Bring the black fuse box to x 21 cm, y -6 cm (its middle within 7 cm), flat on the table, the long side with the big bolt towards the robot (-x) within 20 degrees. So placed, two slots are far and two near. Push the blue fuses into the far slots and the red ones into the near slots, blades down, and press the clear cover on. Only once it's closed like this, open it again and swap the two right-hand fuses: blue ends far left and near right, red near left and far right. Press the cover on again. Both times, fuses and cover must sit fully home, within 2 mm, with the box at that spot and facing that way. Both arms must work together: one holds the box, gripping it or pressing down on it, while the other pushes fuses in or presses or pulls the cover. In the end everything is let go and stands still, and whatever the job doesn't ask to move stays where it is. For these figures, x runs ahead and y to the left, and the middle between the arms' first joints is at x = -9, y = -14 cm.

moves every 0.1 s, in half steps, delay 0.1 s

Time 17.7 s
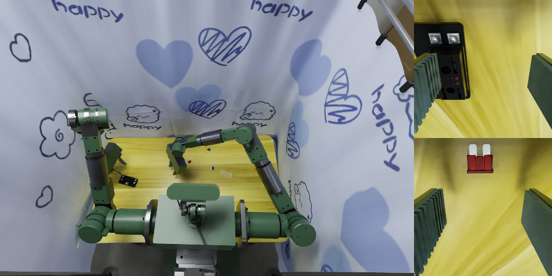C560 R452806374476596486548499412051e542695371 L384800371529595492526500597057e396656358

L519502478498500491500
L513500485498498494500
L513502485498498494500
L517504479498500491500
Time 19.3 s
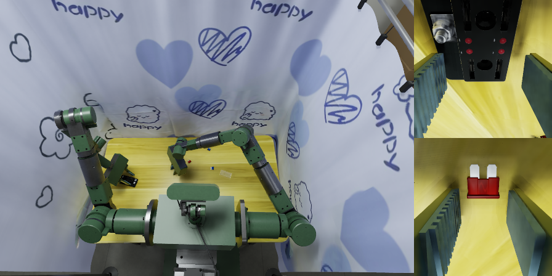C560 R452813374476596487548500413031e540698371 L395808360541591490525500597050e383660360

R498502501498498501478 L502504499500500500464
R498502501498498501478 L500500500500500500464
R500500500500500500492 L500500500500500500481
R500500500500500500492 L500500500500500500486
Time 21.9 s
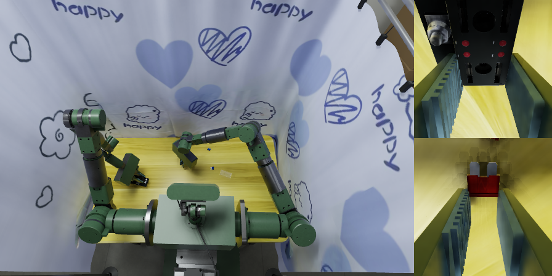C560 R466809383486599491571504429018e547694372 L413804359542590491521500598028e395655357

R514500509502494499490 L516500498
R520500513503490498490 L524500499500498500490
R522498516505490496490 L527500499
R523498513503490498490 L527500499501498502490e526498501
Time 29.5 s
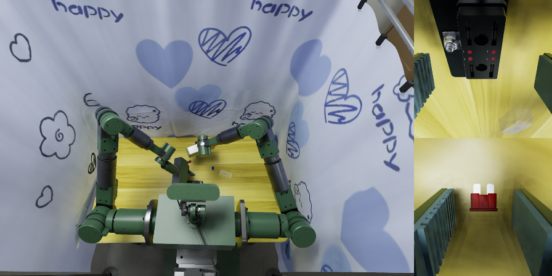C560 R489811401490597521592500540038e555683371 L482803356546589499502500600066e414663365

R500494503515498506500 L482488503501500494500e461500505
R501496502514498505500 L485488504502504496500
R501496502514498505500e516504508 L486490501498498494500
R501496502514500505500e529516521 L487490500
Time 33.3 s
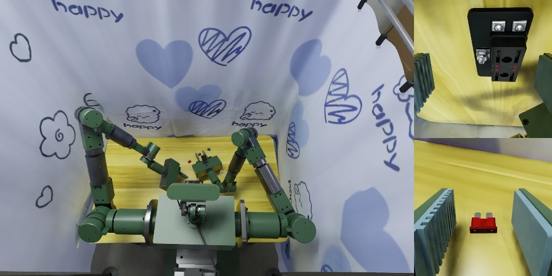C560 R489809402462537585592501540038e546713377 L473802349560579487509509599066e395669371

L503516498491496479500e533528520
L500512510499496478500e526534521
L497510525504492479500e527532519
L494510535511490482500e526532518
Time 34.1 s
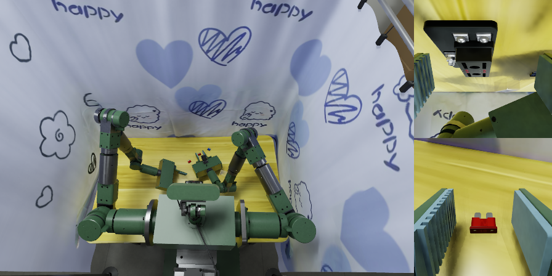C560 R489809402462537585592501540038e546713377 L471806359579562498503500600066e405679377

hold
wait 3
L504504499
L507508500
L507510500
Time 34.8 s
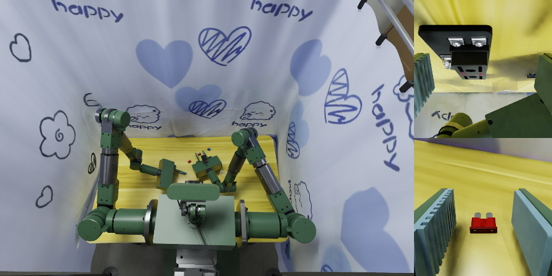C560 R489809402462537585592501540038e546713377 L472806359579562498503500600066e406680377

L507508500
L507506500
L506506498
L504506499
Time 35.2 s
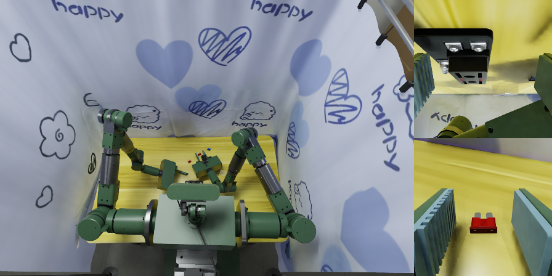C560 R489809402462537585592501540038e546713377 L473808359579562498503500600066e407682378

L504504499
L504504499
L504504499
L503504500
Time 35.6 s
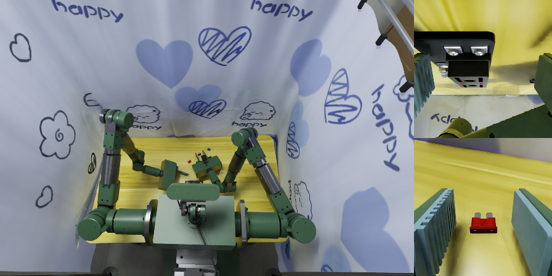C560 R489809402462537585592501540038e546713377 L474809359579562498503500600066e408683378

L500506500
L500506500
L500504500
L500504500
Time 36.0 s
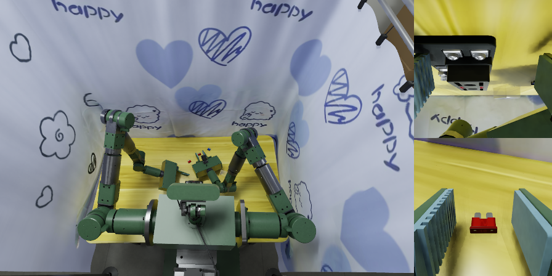C560 R489809402462537585592501540038e546713377 L475810359579561498503500600066e408684379

L498504501
L498504501
hold
L500504500
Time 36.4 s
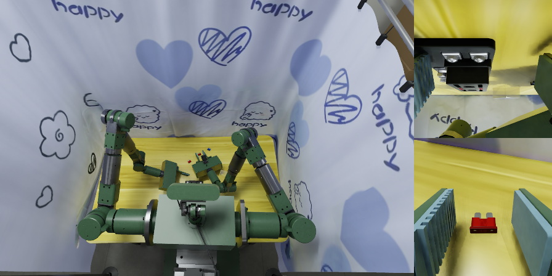C560 R489809402462537585592501540038e546713377 L475810359579561498502500600066e408685379

L497506500
L497506500
L497504500
L497504500
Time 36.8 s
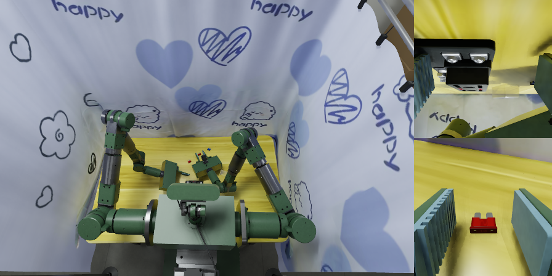C560 R489809402462537585592501540038e546713377 L475810359580560498502501600066e408686380

L497504500
L497504500
L497504500
L497504500
L497504500
L497504500
L497504500
L497504500
hold
L497504500
L497504500
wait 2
R500504500502500499489
R498510501502500499489 L497504500
R498510501
R500508500
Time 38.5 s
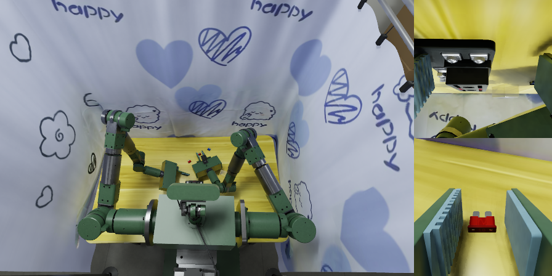C560 R489810403463537585592500540028e546714377 L475810359580560498502501600066e408686380

R500506500
R500504500
R500502500498500501481
R500500500498500501481 L497504500
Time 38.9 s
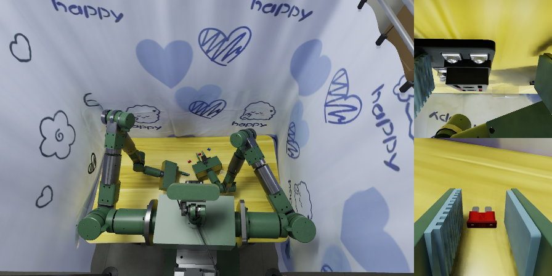C560 R489811402463537585592500540018e545715377 L475810359580560498502501600066e408686380

R500500500500500500492e492496496 L497504500
R500502500500500500492e491498494
R500500500500500500492
R500494500
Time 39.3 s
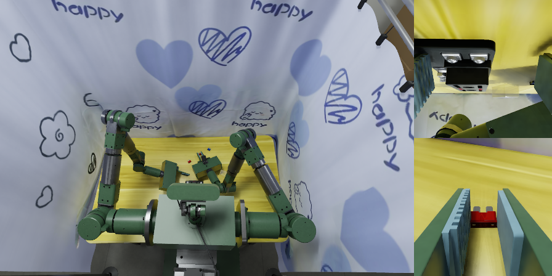C560 R489811402462537585592501540018e545714377 L475810359580560498502501600066e408686380

R502486499 L497504500
R502478499497500500490 L497504500
R501474502495500496490
R501472502495500496490
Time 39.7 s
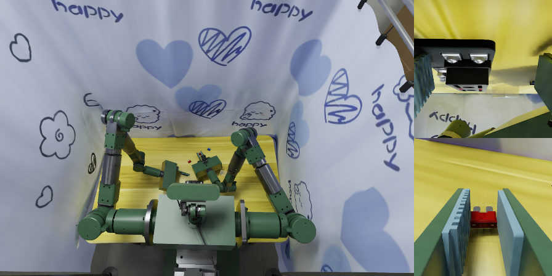C560 R489808402462539584591501540018e546711377 L475810359580560498502501600066e408686380

R501472502496500498490
R501476502496502498490
R500476500493502498490e529476505 L497504500
R500472500493500498490e536476508
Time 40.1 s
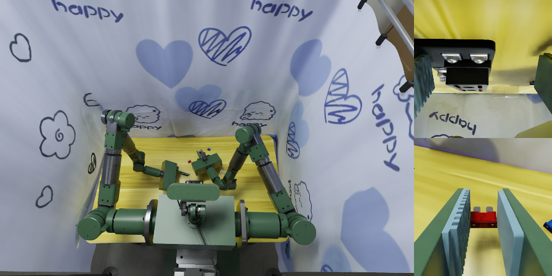C560 R489803402464543583592500540018e550704377 L475810359580560498502501600066e408686380

R501472502493500498490 L497504500
R501486502481522537490
R501496502467544575490 L497504500
R503504500460550583490
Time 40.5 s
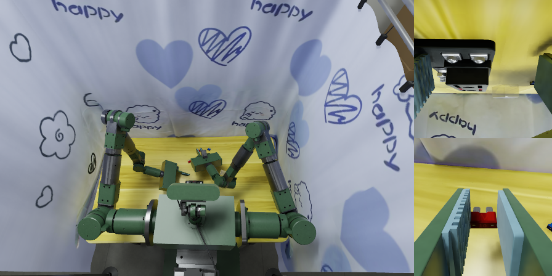C560 R489798402464546581593523528018e559705380 L475810359580560498502501600066e408686380

R503504500462550585490e546560520
R502504499463550584490e531550511 L497504500
R500500500463548581490
R502502499463548584490
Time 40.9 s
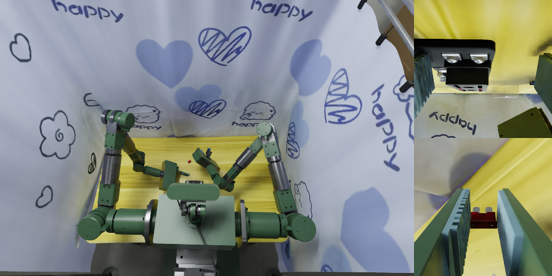C560 R489798402465547581559578480018e570719385 L475810359580560498502501600066e408686380

R502502499463548584490e494490499 L497504500
R498502491474526542490e481460495 L497504500
R499500486488504501490
R500498477487500493490
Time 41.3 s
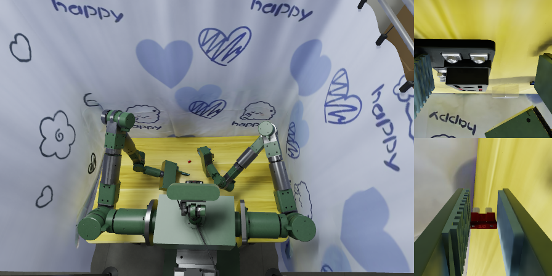C560 R490798402466550580513586451018e571718385 L475810359580560498502501600066e408686380

R501498472481498492490e480426487
R502498473481498495490e474410479
R501496484489500496490
R501496482488500494490 L497504500
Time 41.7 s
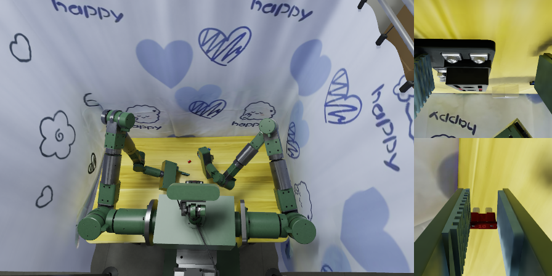C560 R490798396468562572517578440018e568703382 L475810359580560498502501600066e408686380

R499498473481500492490e479428476
R498498471481500492490e472412466
R499496483488500494490
R502498483488500494490
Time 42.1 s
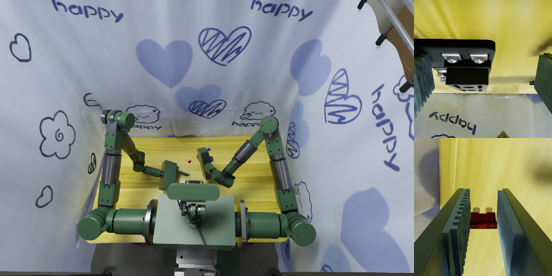C560 R490797391471571564521570431018e566693379 L475810359580560498502501600066e408686380

R503500475484500492490e487442473
R502498473482500493490e480432465
R501496479485500494490
R501498479485500494490 L497504500
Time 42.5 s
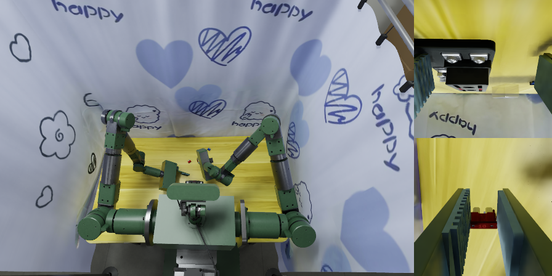C560 R490797385474580554525560424018e564683374 L475810359580560498502501600066e408686380

R502500473482500493490 L497504500
R502498473481500492490e482446463 L497504500
R501498479485502494490e474444459
R503498480487502493490 L497504500
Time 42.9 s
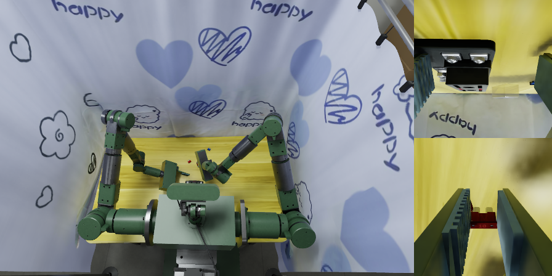C560 R490797379479588542528547416018e563676369 L475810359580560498502501600066e408686380

R503500475484500492490 L497504500
R502498473482500493490 L497504500
R503500478485500494490e483466471
R503500478485502494490e477466467 L497504500
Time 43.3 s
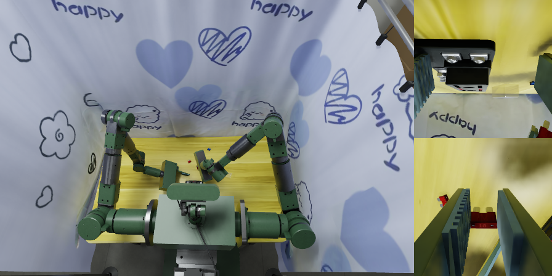C560 R490797373483594530531534411018e561671366 L475810359580560498502501600066e408686380

R505500476484502492490
R505500474482502493490 L497504500
R503500478485502494490 L497504500
R503500478485502494490e490492490
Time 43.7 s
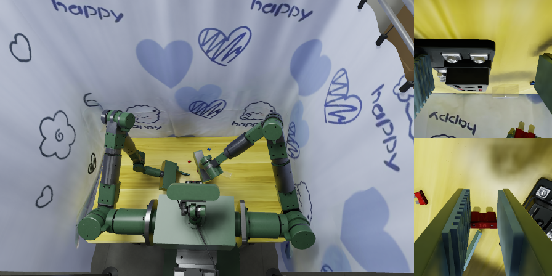C560 R491797368488597519533523408018e560669364 L475810359580560498502501600066e408686380

R504500472481500492490e489492488 L497504500
R502498473481502492490 L497504500
R503500478485502494490 L498504501
R503500478485500494490 L497504500
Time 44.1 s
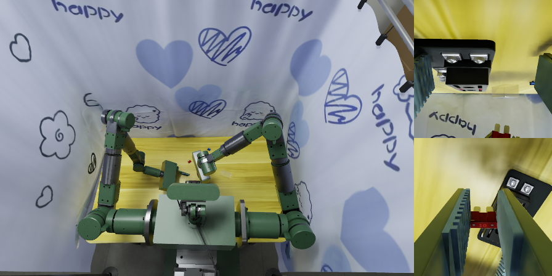C560 R491796362493600505534507406018e560669364 L475810359580560498502501600066e408686380

R503500475484502492490e486500495 L497504500
R502502476485502494490e482492489
R503500480488502494490
R502500489492502496490 L497504500
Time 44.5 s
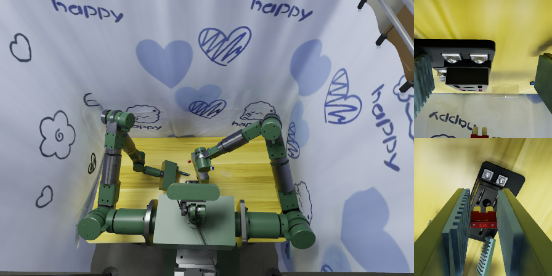C560 R491796358497600494534495406018e559670365 L475810359580560498502501600066e408686380

R502502489492500496490 L497504500
R503500485491500494490e483492488 L497504500
R503500490495500496490e479482479 L497504500
R502502499500456503490
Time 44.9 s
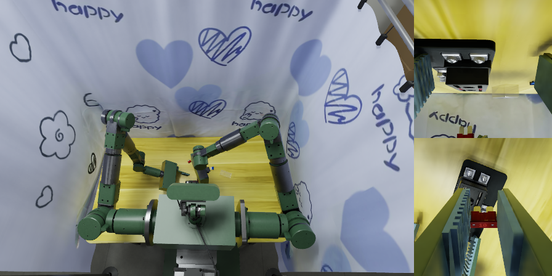C560 R491796355500599488534489407018e558672366 L475810359580560498502501600066e408686380

R501502502500410510490
R500502500500402510490 L497504500
R502502499500402510490e494494492
R502502499500402510490 L497504500
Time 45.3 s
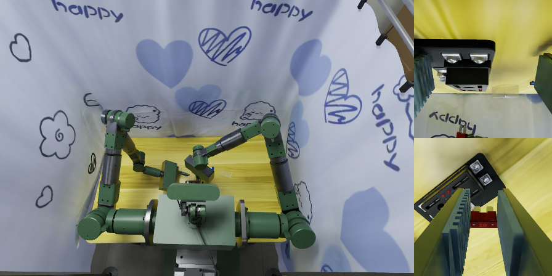C560 R491796355500599488585494448018e559674367 L475810359580560498502501600066e408686380

R501500502501404512490
R500506500499448506490e490490490
R498512501500494500490e477486483 L497504500
R497512502 L497504500
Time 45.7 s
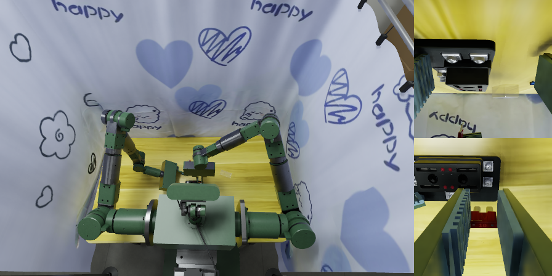C560 R491796355499599488600501498018e559673366 L475810359580560498502501600066e408686380

R500508503
R500508500 L497504500
R498510501e481490485 L497504500
R498510501e477488483 L497504500
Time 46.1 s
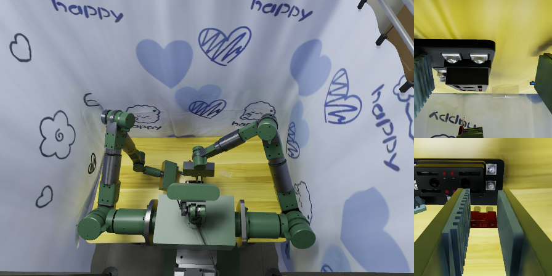C560 R491799355499599488600501498018e556672365 L475810359580560498502501600066e408686380

R498506501
R500506500
R498508501
R498508501 L497504500
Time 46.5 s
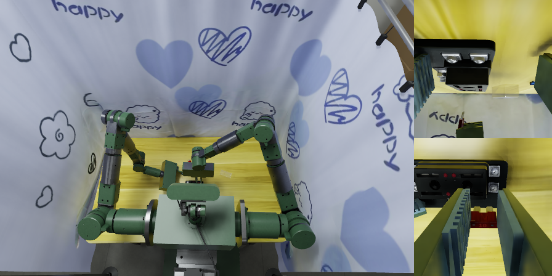C560 R490800355499599489600501497018e554672363 L475810359580560498502501600066e408686380

R500506500
R500506500e487494490 L497504500
R500506500e486494488
hold
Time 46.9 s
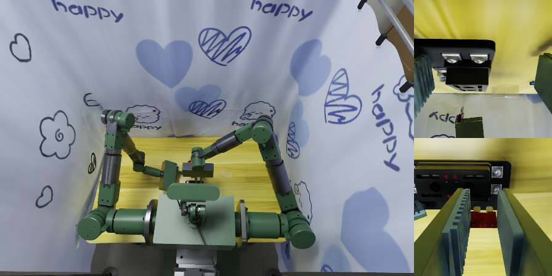C560 R490801355499599488600501498018e552672363 L475810359580560498502501600066e408686380

R500504500 L497504500
R498504501 L497504500
R500506500
R500506500
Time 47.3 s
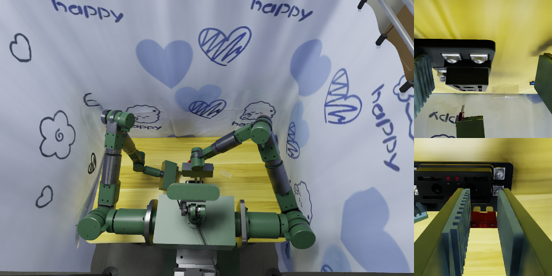C560 R489801355499599489600501497018e551672362 L475810359580560498502501600066e408686380

R498506501
R500506500 L497504500
R500504500
hold
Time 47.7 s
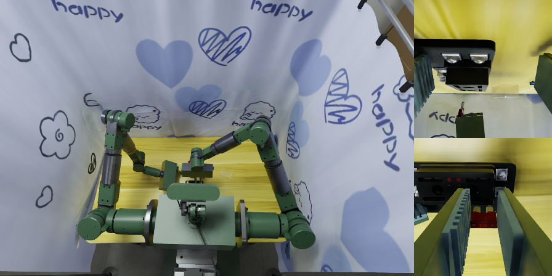C560 R489802355499599489600501498018e551672362 L475810359580560498502501600066e408686380

hold
L497504500
hold
hold
L497504500
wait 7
R500502500 L497504500
R498504501 L497504500
R497504500 L497504500
R497504500 L497504500
R498504501
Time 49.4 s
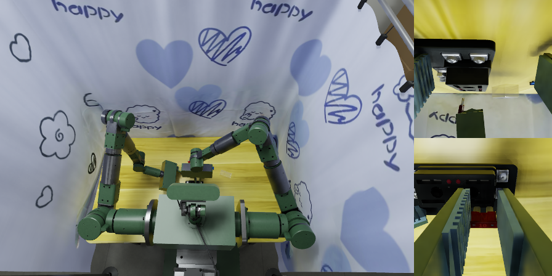C560 R489803355499599489600500497018e550673362 L475810359580560498502501600066e408686380

R497504500 L497504500
R496504501
R498504501 L497504500
hold
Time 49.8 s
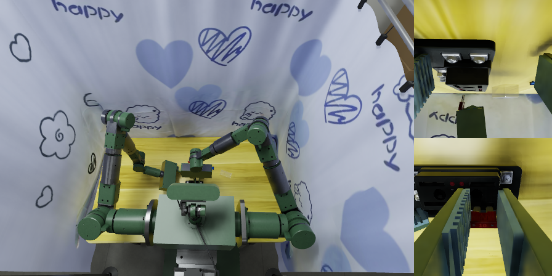C560 R488804355499599489600500497018e549673362 L475810359580560498502501600066e408686380

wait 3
L497504500
hold
hold
L497504500
L497504500
hold
hold
L497504500
L497504500
R502500499 L497504500
R503502498 L497504500
R503502498 L497504500
hold
L497504500
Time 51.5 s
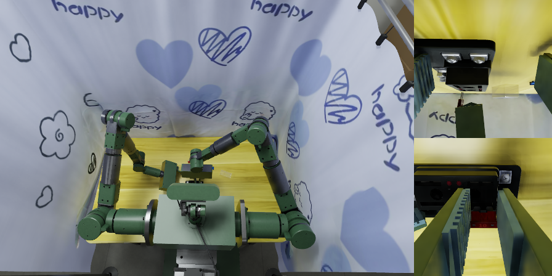C560 R488804355499599489600500497018e549673362 L475810359580560498502501600066e408686380

hold
L497504500
L497504500
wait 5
L497504500
L497504500
L497504500
L497504500
R498500501 L497504500
R497500502 L497504500
R497500502
R497500502
hold
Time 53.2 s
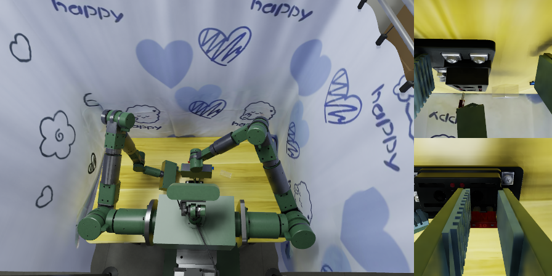C560 R488804355499599489600501497018e549673363 L475810359580560498502501600066e408686380

hold
hold
L497504500
hold
hold
L497504500
L497504500
L497504500
hold
L497504500
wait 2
R500500497 L497504500
R501500494
R502500496
hold
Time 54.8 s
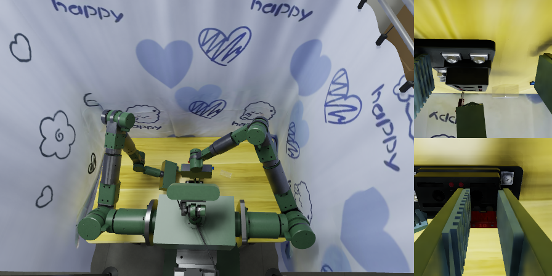C560 R488804355499599489600500497018e549674363 L475810359580560498502501600066e408686380

L497504500
L497504500
L497504500
hold
L497504500
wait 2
L497504500
hold
L497504500
L497504500
hold
L497504500
R500500503
R498500507
R499500506
R500504503
